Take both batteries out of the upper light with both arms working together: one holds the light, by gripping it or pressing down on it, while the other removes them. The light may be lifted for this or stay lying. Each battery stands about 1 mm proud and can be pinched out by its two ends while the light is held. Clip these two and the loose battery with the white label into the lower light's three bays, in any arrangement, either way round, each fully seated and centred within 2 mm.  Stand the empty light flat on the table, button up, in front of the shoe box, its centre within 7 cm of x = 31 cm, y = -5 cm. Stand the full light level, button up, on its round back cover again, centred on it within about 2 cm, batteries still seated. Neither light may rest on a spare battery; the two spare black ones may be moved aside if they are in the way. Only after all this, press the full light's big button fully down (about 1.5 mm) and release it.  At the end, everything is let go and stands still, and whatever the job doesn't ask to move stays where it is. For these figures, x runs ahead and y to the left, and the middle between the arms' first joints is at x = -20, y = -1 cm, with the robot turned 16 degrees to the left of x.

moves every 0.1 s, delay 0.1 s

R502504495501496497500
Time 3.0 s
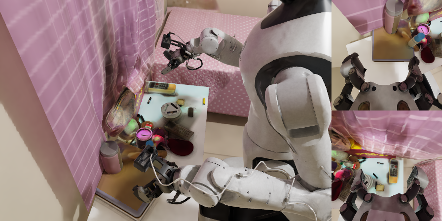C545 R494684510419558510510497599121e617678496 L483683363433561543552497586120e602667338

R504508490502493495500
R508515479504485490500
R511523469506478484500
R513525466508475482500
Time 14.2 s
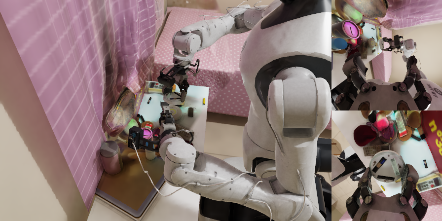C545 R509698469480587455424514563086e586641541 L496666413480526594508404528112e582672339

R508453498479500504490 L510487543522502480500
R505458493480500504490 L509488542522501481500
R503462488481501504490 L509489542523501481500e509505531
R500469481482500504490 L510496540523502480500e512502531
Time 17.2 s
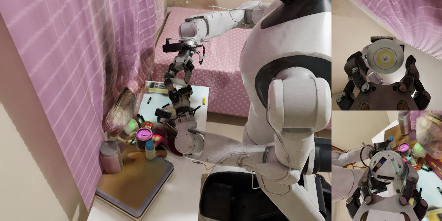C545 R509667455471545416421538548086e597638545 L509663459480457588440434454101e591674370

L499500500500500500465
L500500500500500500465
L500500500500500500465
hold
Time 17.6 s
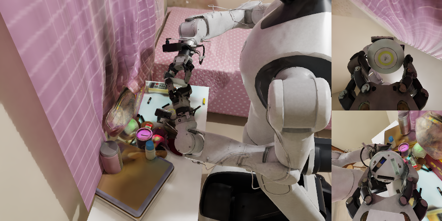C545 R509667455471545416421538548086e597638545 L509663459480457588440434455095e591674370

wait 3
R501501500500500500517
R501501500500500500517
R500500500500500500514
hold
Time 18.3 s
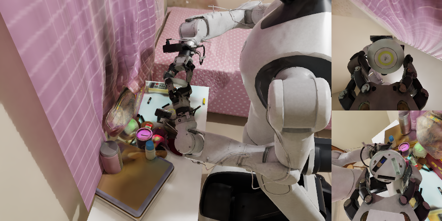C545 R510667455471545416421538548100e597638545 L509663459480457588440434455095e591674370

hold
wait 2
R500495505
R501492510
R503490515501500498491
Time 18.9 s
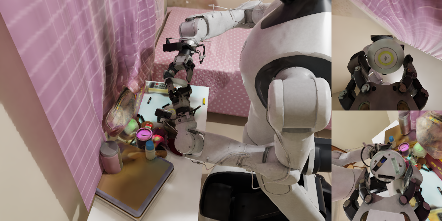C545 R510666456471545415421539548102e598637545 L509663459480457588440434455095e591674370

R506490516503500496491
R507496514506500492466
R509502510509500488471
R508504506509500487463
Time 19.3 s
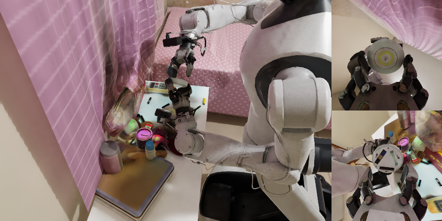C545 R513664462476553419425543550077e598634547 L509663459480457588440434455095e591674370

R506504503508500488477
R502503500505500491487
R500502497503500495500
R499501498
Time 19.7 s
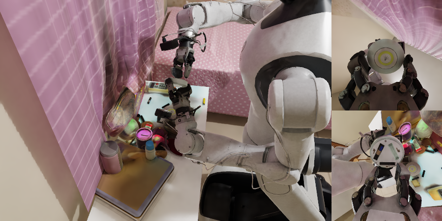C545 R515666463485564424432549555048e594634546 L509663459480457588440434455095e591674370

hold
hold
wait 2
R500503498
R499505496
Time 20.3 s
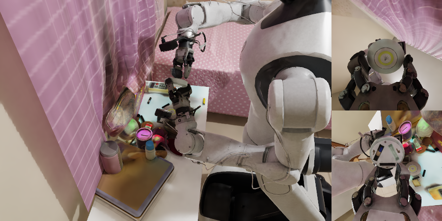C545 R515666462485564425432549555047e593634546 L509663459480457588440434455095e591674370

R500504496500499499500
R500504496
R499503496
R499502498
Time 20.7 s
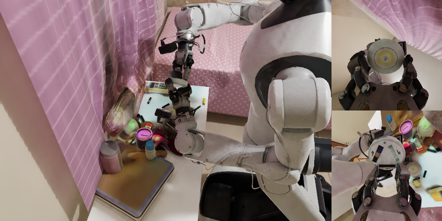C545 R514667461486565425432549555047e592635545 L509663459480457588440434455095e591674370

hold
hold
hold
R500501499499500500479
R500500499499500500479
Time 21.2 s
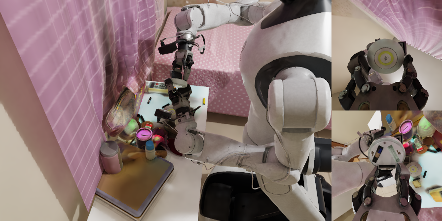C545 R514668461486565425432549555044e591635545 L509664459480457588440434455095e591674370

R501501500500500500486
R501501500500500500488
R501501500500500500488
R501501500500500500488
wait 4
R501500501502502501490
R501499502504503502490
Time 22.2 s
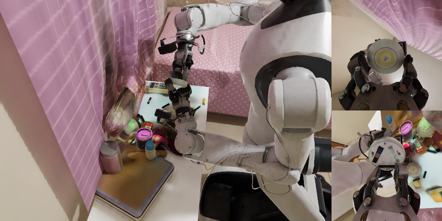C545 R514668461486565425432549555039e591635545 L509664459480458588440434455095e591674370

R502498502504503502490
R501498503504503502490
R501498503503502501490
R500498504
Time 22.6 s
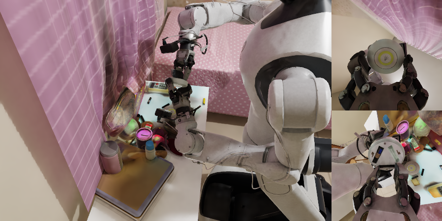C545 R515667461481568429434545560039e593634546 L509663459480457588440434455095e591674370

R500498504 L498501499
R500497505 L498502499
R501494509 L498502499
R502491513 L498501499
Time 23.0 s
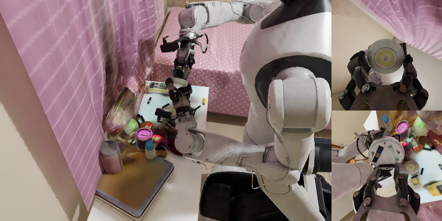C545 R515666462481568429434544561039e593633547 L509663459480457588440434455095e591674370

R503486524504498501490
R504483535508495502490
R504495539510493503490
R506509539512492504490
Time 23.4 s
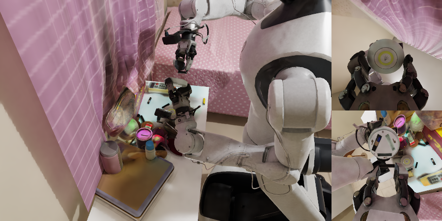C545 R517662472484573434430539560039e596629548 L509663459480457588440434454095e591674370

R511531536514491503490
R514546533514490502490
R518555531514490501490
R518555530514490501490
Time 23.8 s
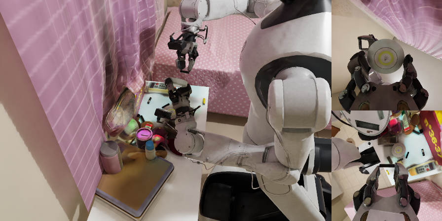C545 R521676487488585448420523555039e600627549 L509663459480457588440434454095e591674370

R519554530514490501490
R519554529514490501490
R520555530514490501490
R520555529513489501490
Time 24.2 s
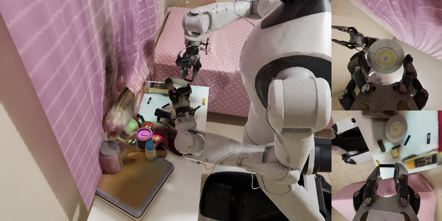C545 R527698499492594466412509546039e605629549 L509663459480457588440434455095e591674370

R518552525511491501490
R516549520509493500490
R511542511505496499490
R507537503
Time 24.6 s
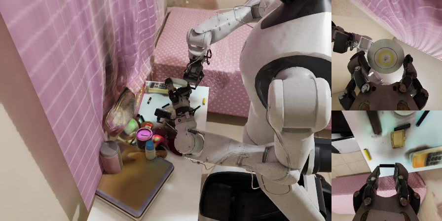C545 R532718509492598480407500536039e607631548 L509663459480457588440434455095e591674370

R503527499
R503519499
R501510499
R501506500
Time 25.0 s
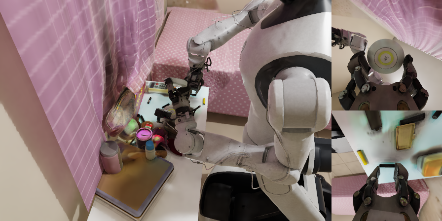C545 R534727510493598480406501535039e606635547 L509663459480457588440434455095e591674370

R500503500
hold
hold
hold
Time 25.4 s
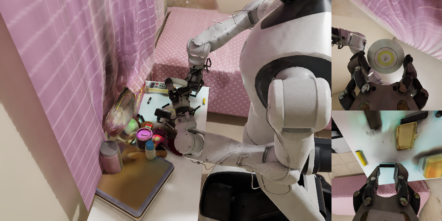C545 R534728510493598480406501535039e606636547 L509663459480457588440434455095e591674370

R501500500500500500514
R500500500500500500510
R500500500500500500507
hold
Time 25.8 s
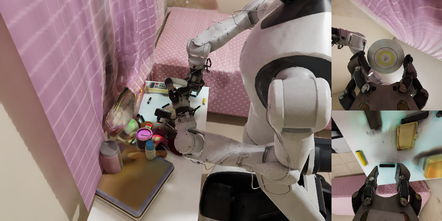C545 R534729510494598480406501535048e606636547 L509663459480457588440434455095e591674370

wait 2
R500493500
R500486500
R497469496498498502500
R494456491496496503500
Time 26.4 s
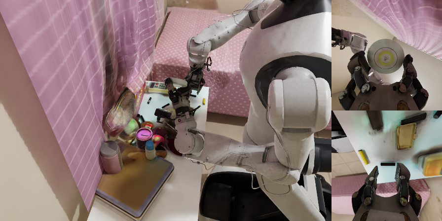C545 R534725509494598479406502535048e607634547 L509663459480457588440434455095e591674370

R488446481492493505500
R485442473489490506500
R484440471488489507500
R483441472488489508500
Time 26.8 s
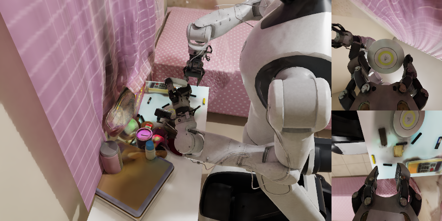C545 R531704500492594466403500524048e608629549 L509663459480457588440434455095e591674370

R484443472488490508500
R484443471488490508500
R485444471488490509500
R485445472488491509500
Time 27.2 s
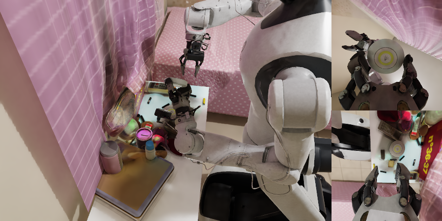C545 R525682487489584448401493511048e605624550 L509663459480457588440434455095e591674370

R486447477490491509500
R485444475489490510500e484442501
R482450468489490510500e479454498
R479455461489491510500e474467496
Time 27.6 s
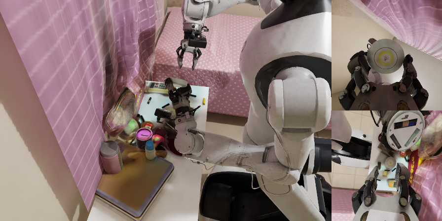C545 R520664476487574433401484501048e599611551 L509663459480457588440434455095e591674370

R480476462493494508500
R484495460495496505500
R491505469498497502500
R496509480
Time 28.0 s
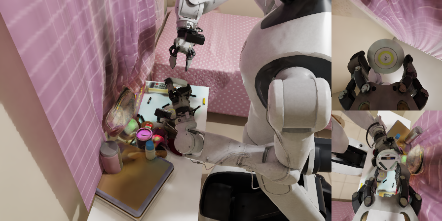C545 R513655460486565425404474496048e589604549 L509663459480457588440434455095e591674370

R497508491
R499506495
R499503498
hold
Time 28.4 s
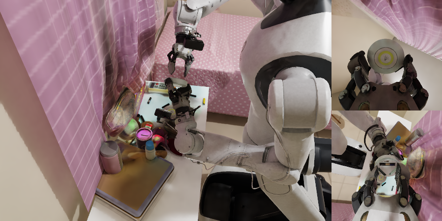C545 R512658456486565425404474495048e585604548 L509663459480457588440434455095e591674370

hold
hold
R499502498499501501500
R499503496
R501502496
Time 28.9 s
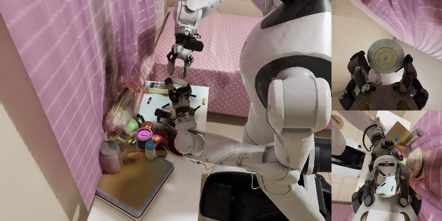C545 R511658456485564425404473496048e584604548 L509663459480457588440434455095e591674370

R501502497
R500503496
R501502497
R501501498
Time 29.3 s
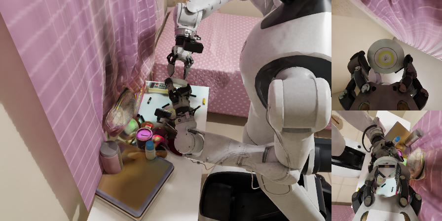C545 R511659455485564425404473496048e584605548 L509663459480457588440434455095e591674370

hold
hold
R501500499500500500478
R501500499500500500478
R501500500500500500485
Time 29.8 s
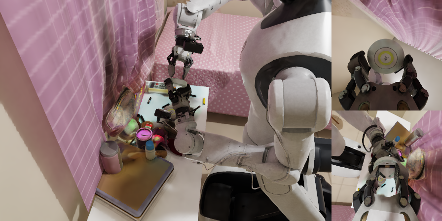C545 R511659454485564425404473496040e584605548 L508663459480457588440434454095e591674370

R500500500500500500488
R500500500500500500488
R500500500500500500488
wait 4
R501499501499502502490
R501498502499504504490
R501497503498504504490
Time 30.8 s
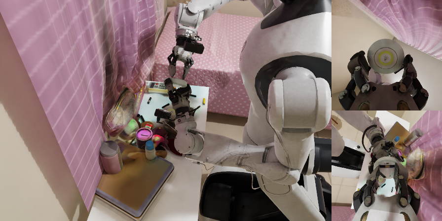C545 R511659454482563425404471498039e585605548 L509663459480457588440434454095e590674370

R500497503498504504490 Le498501491
R500497504499503502490 Le497502489
R500497504 L500502499
R499496505 L499501499
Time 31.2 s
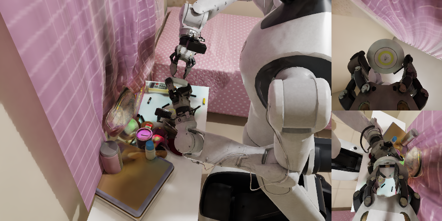C545 R512659455477561425405468503039e589606550 L509663460481457588440434455095e590674368

R499495505 L499501499
R501491513500502498490
R503487521499503495490
R504485532497510486490 Le497501491
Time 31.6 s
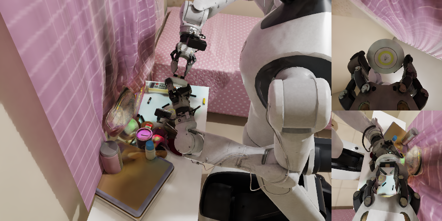C545 R513657458478562424404471504039e592606550 L509663459480457588440434454095e590674367

R505486541496516477490 Le497501491
R505487544496518475490 L500503501496499504490
R504487543496517476490 L499505502492498507490
R504488536497514480490 L498509503484496515490
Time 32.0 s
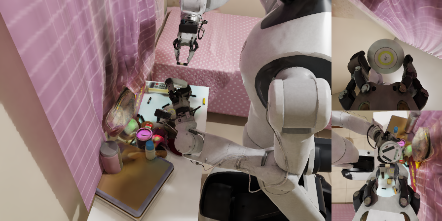C545 R517652473483564425403504525039e599604551 L509665460481460590443430457095e588675365

R502490530498512484490 L498513504478494522490
R501493520498508490490 L497514504476494525490
R500495514499505494490 L498514505475494525490
R499497507499503497490 L497515506474495526490
